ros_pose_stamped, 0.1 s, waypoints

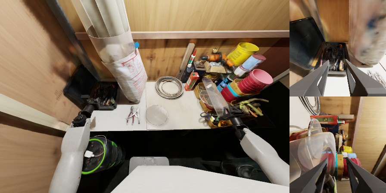R 510 -608 215, 100 6 4, -4 1 100, 50. L 546 444 268, 95 3 -31, 3 -100 0, 44. Base. Head 0 56. Camera 160 59 872, 56 0 -83, 0 -100 0
right_pose: {position: {x: 0.5100, y: -0.6079, z: 0.2154}, orientation: {x: 0.473, y: 0.508, z: 0.522, w: 0.496}}
right_gripper: {position: 0.0503}
left_pose: {position: {x: 0.5457, y: 0.4440, z: 0.2683}, orientation: {x: -0.808, y: -0.013, z: -0.589, w: 0.008}}
left_gripper: {position: 0.0435}
base: {forward: 0.0000, left: 0.0000, turn_left: 0.000}
head: {pan: 0.000, tilt: 0.973}

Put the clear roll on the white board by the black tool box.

right_pose: {position: {x: 0.5280, y: -0.6077, z: 0.2212}, orientation: {x: 0.482, y: 0.504, z: 0.520, w: 0.494}}
right_gripper: {position: 0.0505}
left_pose: {position: {x: 0.5453, y: 0.4446, z: 0.2683}, orientation: {x: -0.806, y: -0.012, z: -0.592, w: 0.008}}
left_gripper: {position: 0.0445}
head: {pan: 0.000, tilt: 0.958}
